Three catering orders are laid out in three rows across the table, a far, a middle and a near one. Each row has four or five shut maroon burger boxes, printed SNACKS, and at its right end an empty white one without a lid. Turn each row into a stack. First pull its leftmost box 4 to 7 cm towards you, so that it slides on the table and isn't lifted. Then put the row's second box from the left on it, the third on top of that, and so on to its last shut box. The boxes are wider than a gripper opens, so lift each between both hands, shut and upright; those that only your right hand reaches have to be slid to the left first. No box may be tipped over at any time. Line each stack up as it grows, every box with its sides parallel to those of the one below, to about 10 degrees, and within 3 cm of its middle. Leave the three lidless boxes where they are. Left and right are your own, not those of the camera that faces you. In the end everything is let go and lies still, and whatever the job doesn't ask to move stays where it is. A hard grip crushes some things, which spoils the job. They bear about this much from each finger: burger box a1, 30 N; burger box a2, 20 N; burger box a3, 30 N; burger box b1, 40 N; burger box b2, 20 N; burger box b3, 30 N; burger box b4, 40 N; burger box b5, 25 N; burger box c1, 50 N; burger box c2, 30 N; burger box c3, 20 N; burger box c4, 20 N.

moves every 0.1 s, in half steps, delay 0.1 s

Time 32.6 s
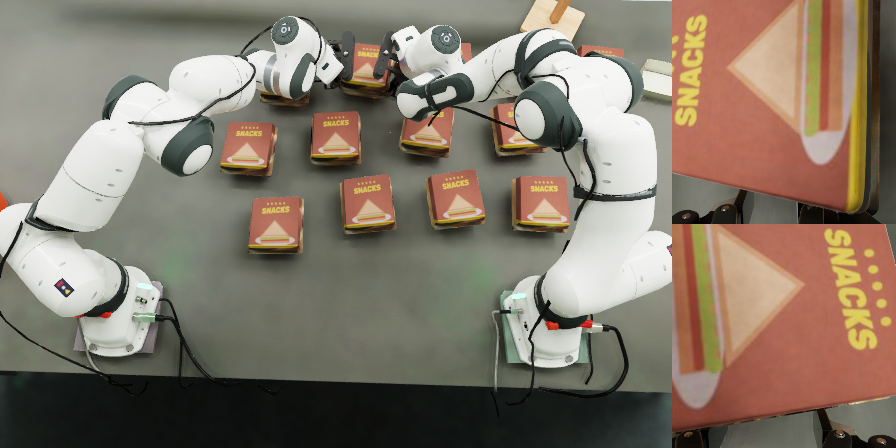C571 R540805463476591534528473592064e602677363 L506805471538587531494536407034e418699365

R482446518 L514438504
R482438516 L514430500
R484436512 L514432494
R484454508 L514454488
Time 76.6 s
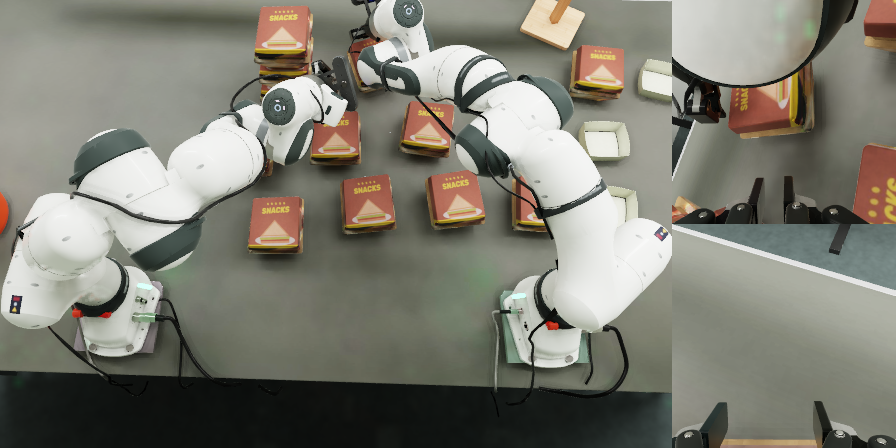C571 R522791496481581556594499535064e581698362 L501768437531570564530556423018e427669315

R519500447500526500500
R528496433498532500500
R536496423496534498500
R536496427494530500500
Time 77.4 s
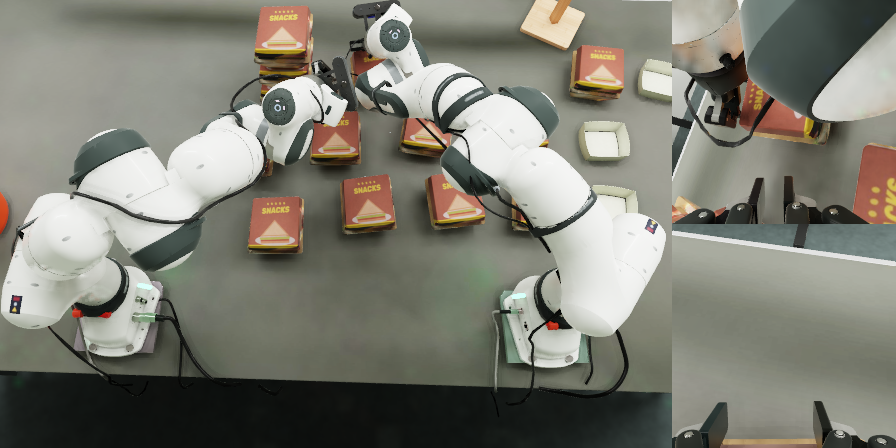C571 R525792488492579560599498516064e573694353 L501768437531570564530556423018e427669315

R528420505494504502500
R522424499494502500500
R524436489494488496500
R527454479496474492500
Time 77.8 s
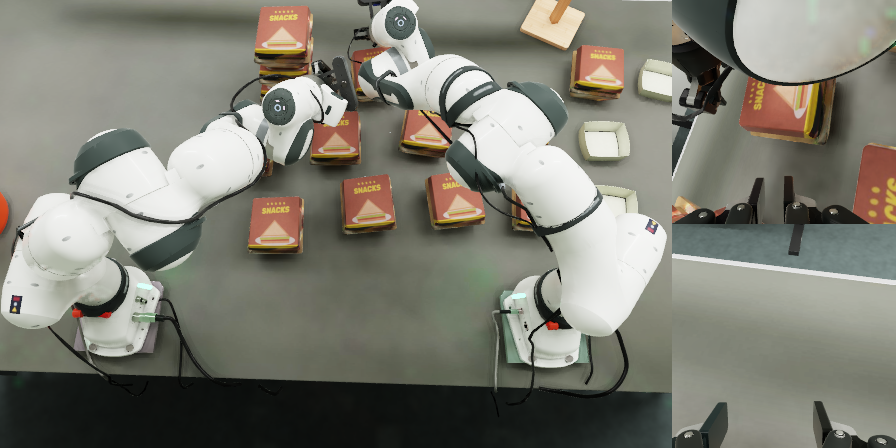C571 R528784491492579561599498515064e575690353 L501768437531570564530556423018e427669315

R533476469496460488500
R537490463498452486500
R537492461498448486493 L500500502
R535492457498446486493 L500500504
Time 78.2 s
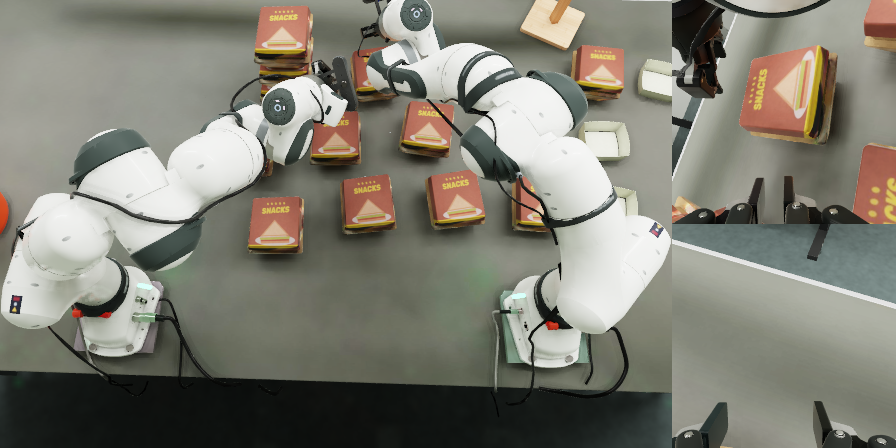C571 R532781491486579559594492533064e582685356 L501768437531570564530556423018e427669315

R533490457500446486493 L507496534506498508500
R531490455500448486500 L516492564512496514500
R523490459500460490500 L518490568514496514500
R519492457500464490500 L528506579514498516500
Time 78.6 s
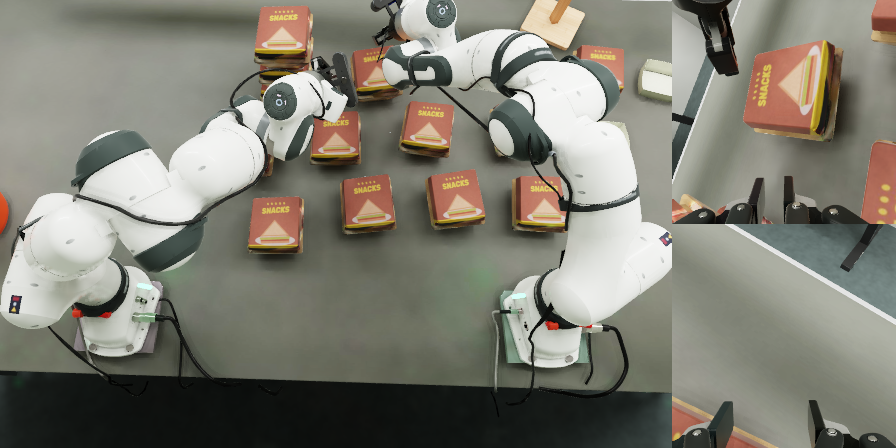C571 R536781489476580555582486556057e593680360 L500767440529571564530557423018e429671315

R517492456500466490500 L532530583513498520500
R517496454500464490500 L533544591511498522500
R521496449500464490500 L529556599509498524500
R525494447500464488500 L529566601507500524500
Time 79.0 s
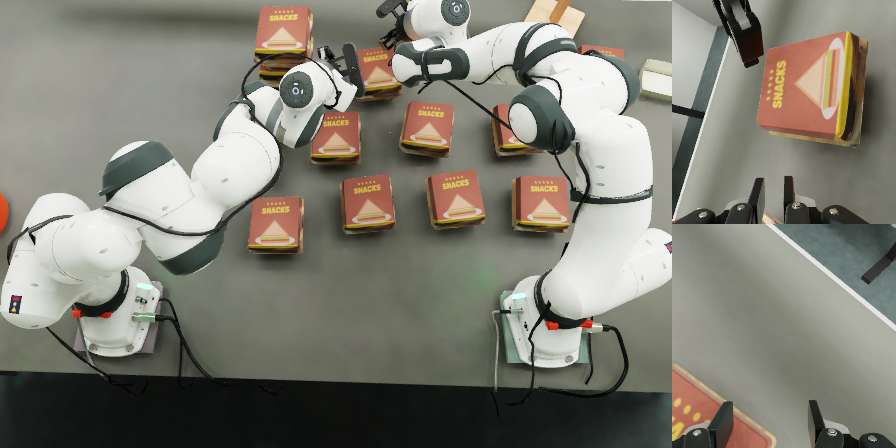C571 R538781487470580552571482569057e601677363 L502769449522572566527560425018e435680316

R527494445500464488500 L527572601505500524500
R521494449500472490500 L522558581505500520500
R522496441500464490500 L522552571502500518500
R526498433500456486500 L522550563502502516500
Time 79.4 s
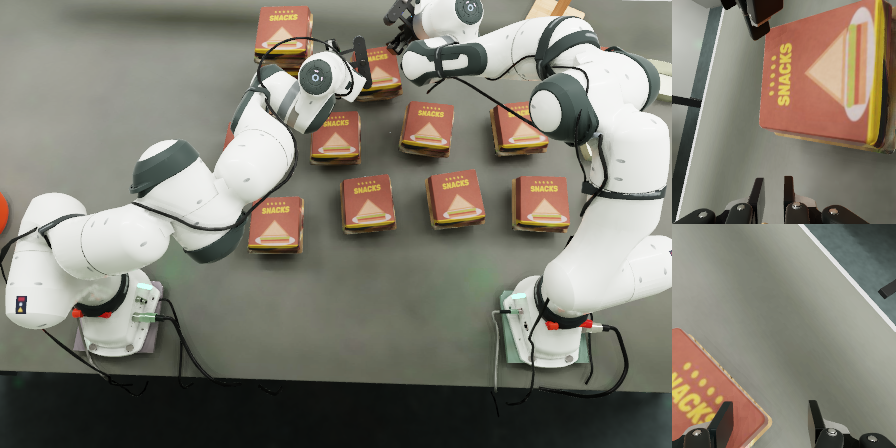C571 R541781484466581548558478578057e609675364 L504778460515574565522562425018e439692324

R522496439498464490500 L519536545504502514500
R530498435498464488500 L515524534504502510500
R530498433498462486500 L511518522506502508500
R524500435498464486500 L506512514504502506500
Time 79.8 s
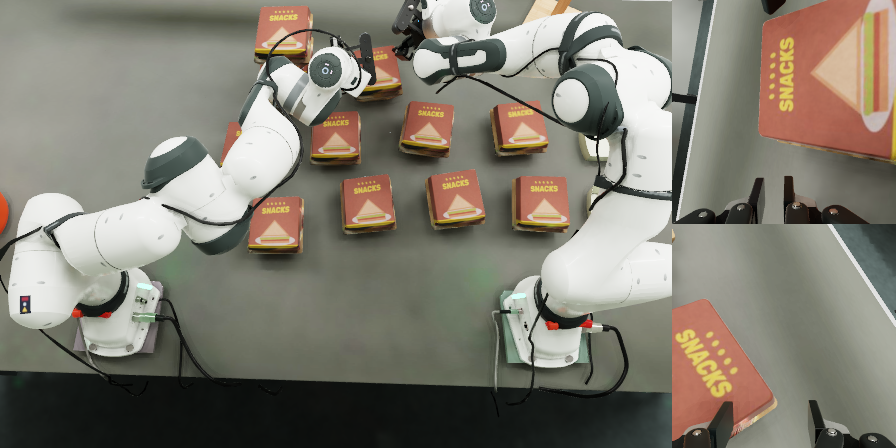C571 R545781480461582543542474587057e617673365 L506782466512575565519562424018e440698329

R522498437498466488500 L504510512504500506500
R520498439498470488500 L502510512504500506500
R518500441496472488500 L502510512504500504500
R519500445496474488500 L502510510
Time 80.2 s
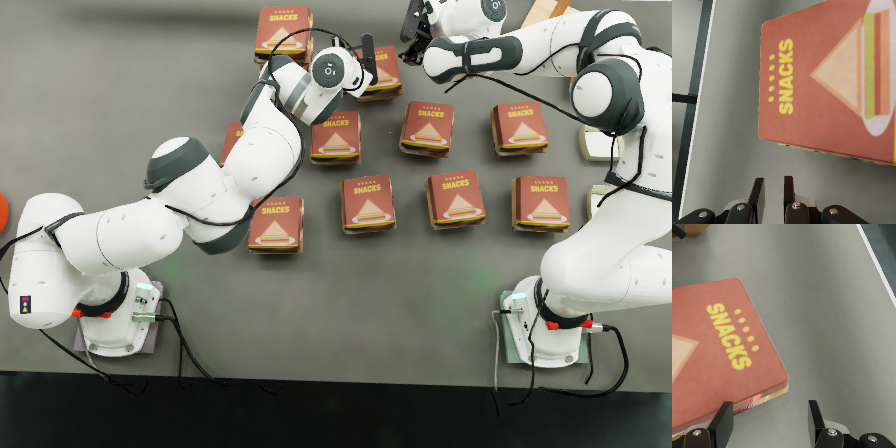C571 R547782475459583538527471592057e623672365 L506783466511575565518563424018e441700329

R515500448496478490500 L500508506
R515498450496478490500 L500502504
R515500450498478490500 L500496502
R515498452498480492500 L500494500
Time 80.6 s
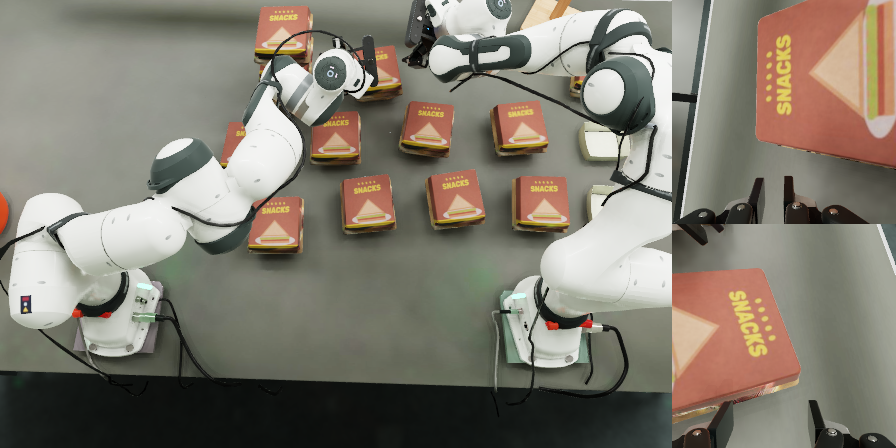C571 R549782473458584534517470594057e627671364 L506784467510575566517564425018e441702330

R513498456496486492500 L500494498
R509498460496490494500 L500496498
R507498464496492494500
R503498464496494494500
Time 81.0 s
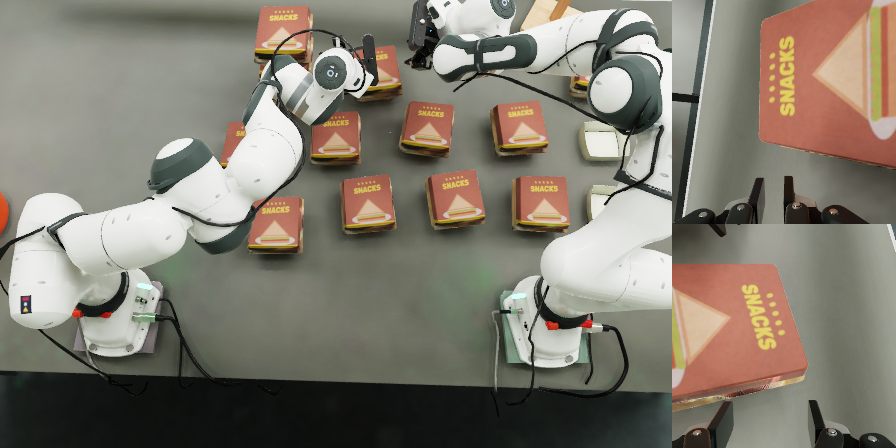C571 R550782471457584533512469594057e629671364 L506784468510574566517564425018e441702330

R505498464496494494500
R505498466494496494500
R505496470496496496500
R505494480 L498500496
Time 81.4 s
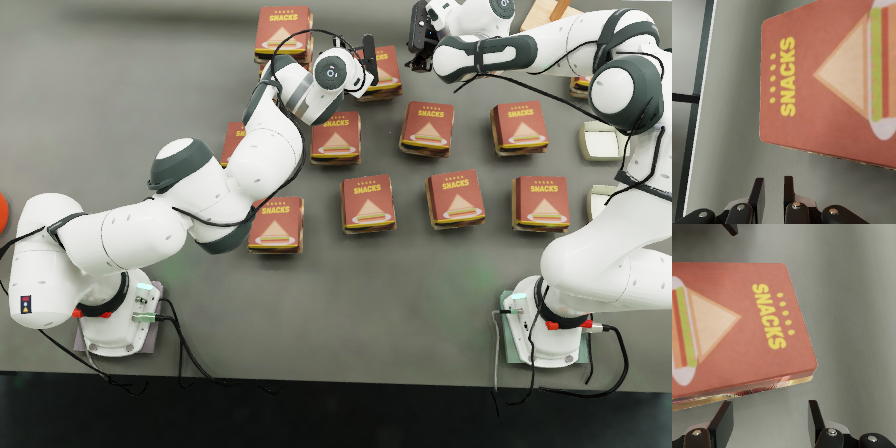C571 R550782469458585531510470595057e629670363 L507784468510574566517564425018e441702330

R504496488 L498500496
R502500496 L498500496
L498500496
R496502504 L498500496
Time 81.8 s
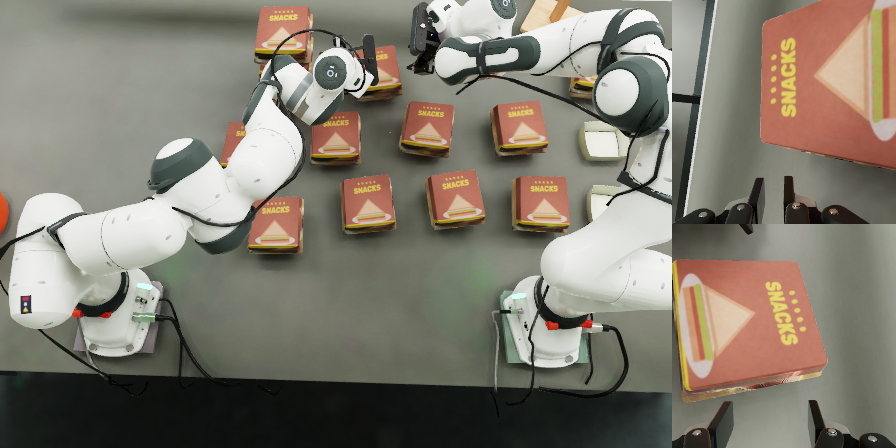C571 R551781466459586530509471595057e629668362 L507783468511574566517564425018e441702330

R496502506 L498502496
R496502506 L498504496
R496502506 L496504496
R496502506 L498502498
R496502506
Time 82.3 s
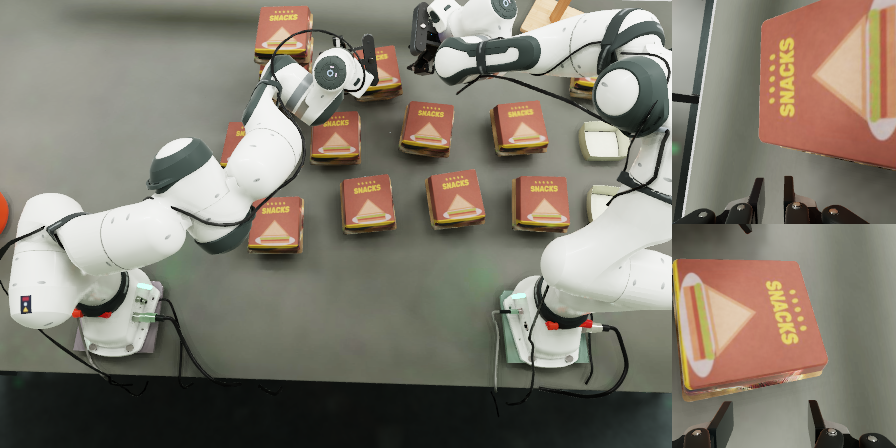C571 R551781466459586530509471595057e629668361 L506784467511574566517564425018e441702330

R494502506
R494502506
R494502506
R494502506
R490510514500496500500 L496506502502496500500
R487518522500492500500 L492514504502492498500
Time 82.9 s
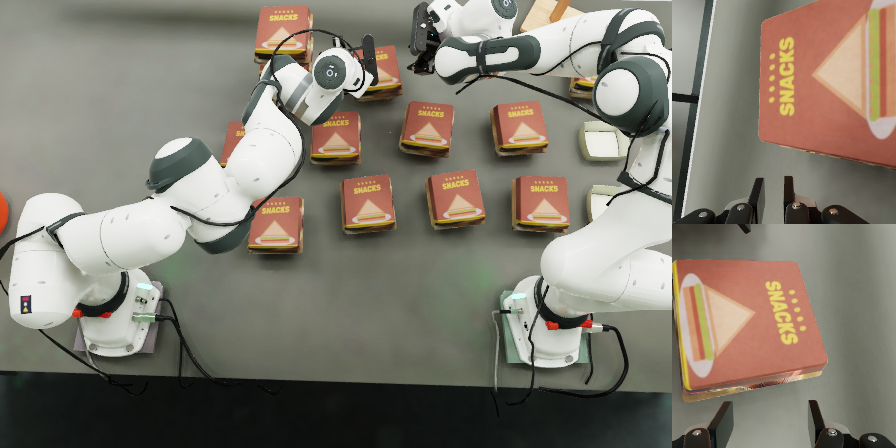C571 R551781467458586530509471595057e629668362 L506784467511574566518564425018e441701330

R483548524500492500500 L492538506502492496500
R483576524500492500500 L494562506502492496500
R483586520 L498570508504494498500
R484598518 L504582512506496498500
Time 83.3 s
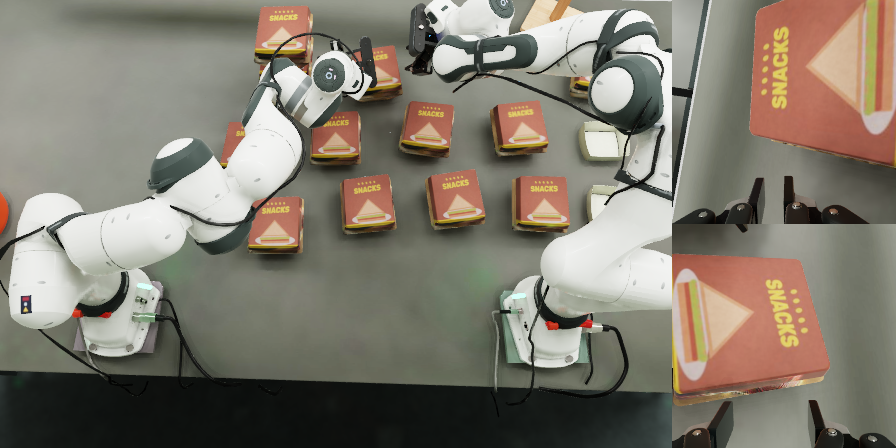C571 R550786468457586527506472596057e629672365 L505788466510575565521563425018e441703330

R484600516 L508588516506498500500
R486584516 L514574518
R482574512506498498500 L525568521
R478564513506498498500 L533562523
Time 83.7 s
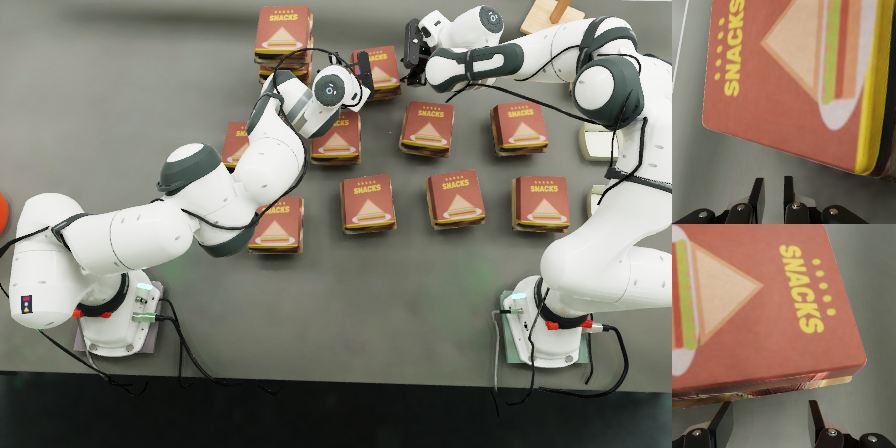C571 R548800468456586526505474596057e627681370 L504799466508575566522563426018e442709331

R472544511506498496500 L543546523
R468528511506498496500 L549536521
R474514511506498496500 L541524519
R482506510506500496500 L530518517
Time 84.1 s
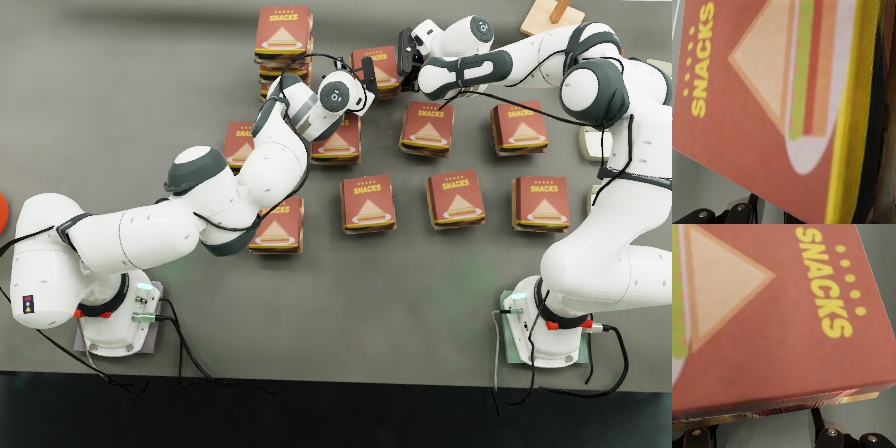C571 R544806468456586526504473596057e625686373 L508804467509574566522564426018e442715333

R486502508 L524512515
R486500504 L522508511
R486482502 L520490509
R484462500 L518470508
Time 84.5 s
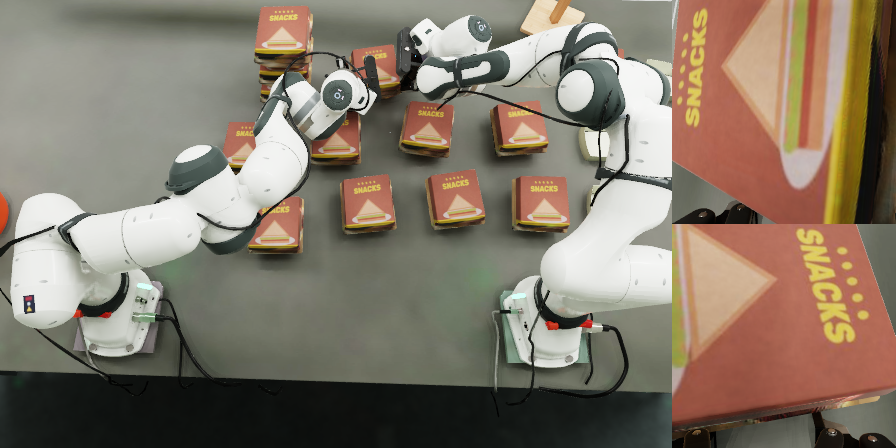C571 R544806470457586527504472596057e623686373 L509804468509574566522563426018e442717334

R484452500 L518460508
R486444494 L518456502
R486452488 L520468495
R486464484 L520480491
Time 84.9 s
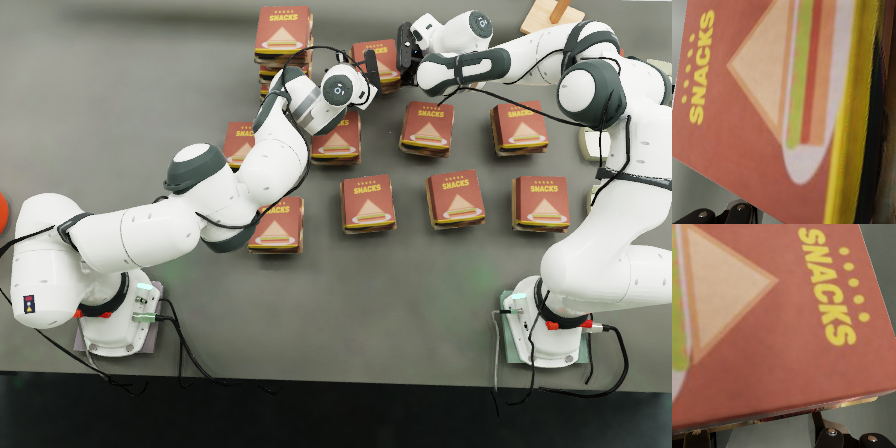C571 R544803472457585529504470595057e623685372 L509799470509573567523564427018e442715334

R485476480 L518492490
R485482478 L518498490
R483486476 L518500490
R483486476 L516498492
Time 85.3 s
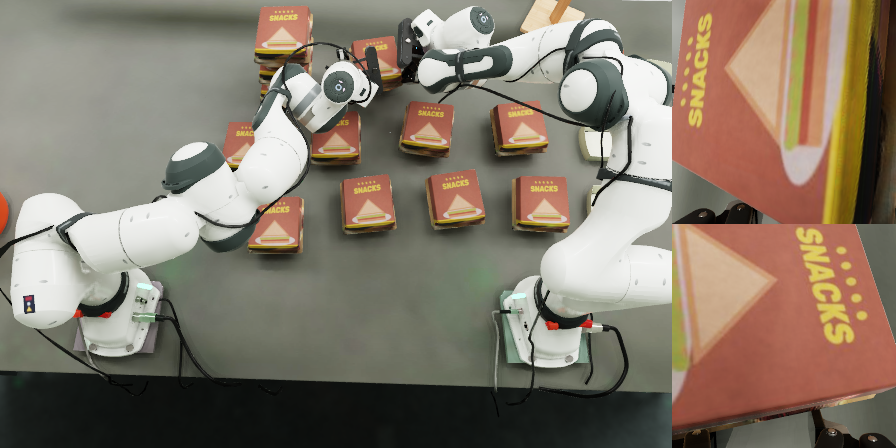C571 R544801472457586529504470595057e623684372 L509798470509574567523564427018e442714334

R483486478 L516498494
R483486478 L516496498
R483486478 L516498498
R483486478 L516498498
R483486478 L516498498
R483486478 L516498498
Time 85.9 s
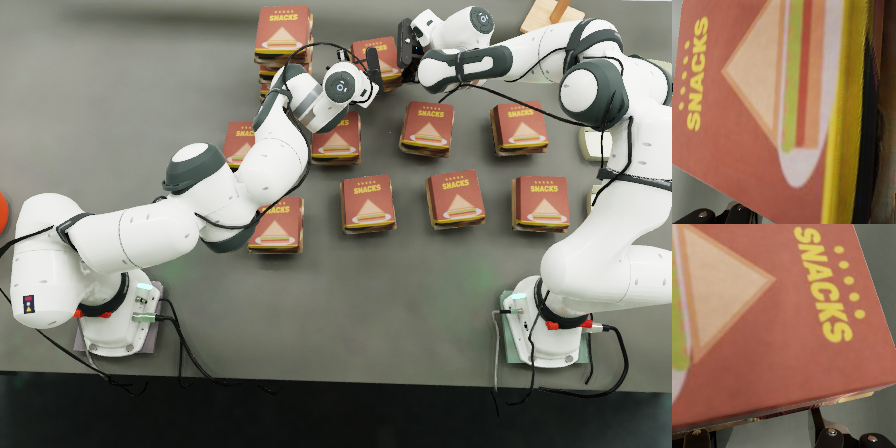C571 R544800472457586529503470595057e623683372 L509798469508574567522564426018e442714334

R485488478 L516496498
R483490480 L516496498
R483492480 L516496500
R483492480 L514498500
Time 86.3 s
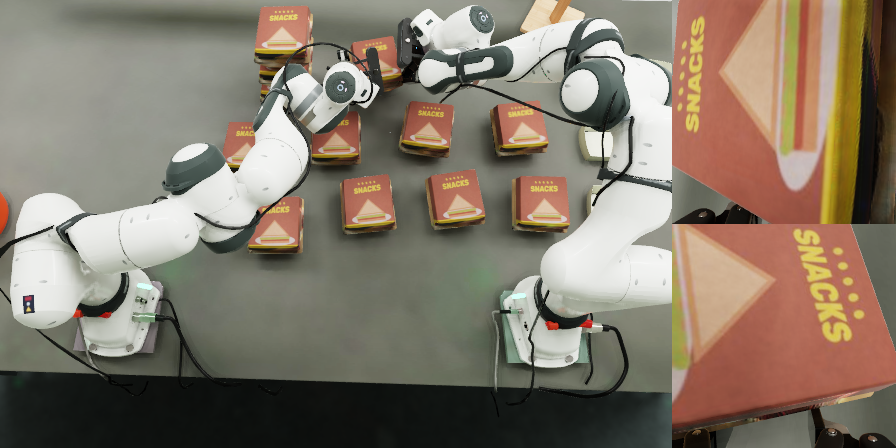C571 R545800472458586529503470595057e624682371 L509798469508574567522564426018e442714334

R483492480 L514498500
R483492480 L514498500
R483492480 L516498500
R484492482 L516498500
R484492482 L516498500
R484492482 L516498500
R484492482 L516498500
R482478482 L512482500
R480464483496504502500 L510468502
R472426483496506502500 L504428504502506498500
R467396481496508502500 L498396504500508500500
R461366481496510502500 L494362504500510500500
R459350477496512502500 L490344502498510498500
